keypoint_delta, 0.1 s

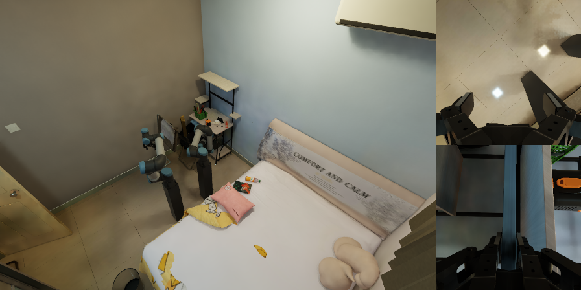R -169 2000 2426, 38 1 93, 0 -100 1, 16. L -791 1614 1706, 1 100 3, 100 -1 -3, 85. Camera 2666, -1 67 74, 100 1 0

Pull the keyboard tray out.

R448499455501484499501516499 L500500500
